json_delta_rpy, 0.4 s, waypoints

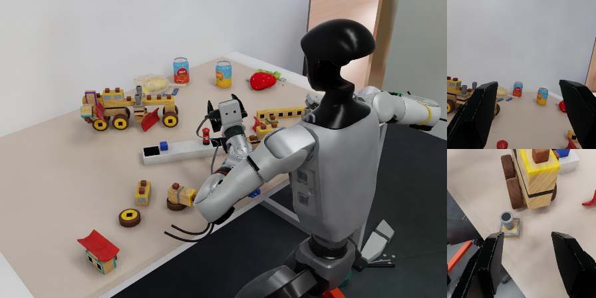R 198 -140 81, 47 67 -57, 79 -61 -6, 46. L 305 61 217, 85 -34 40, -43 -89 17, 58. Camera -525 738 754, 65 -54 -54, -64 -77 -1

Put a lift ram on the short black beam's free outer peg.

{"right": {"position": {"x": -24.6, "y": 20.4, "z": -46.0}, "rotation": {"roll": 2.0, "pitch": -5.8, "yaw": -2.9}, "grip": 0.56}, "left": {"position": {"x": -0.9, "y": -0.7, "z": 0.6}, "rotation": {"roll": -0.4, "pitch": -0.1, "yaw": 0.0}, "grip": 0.71}}
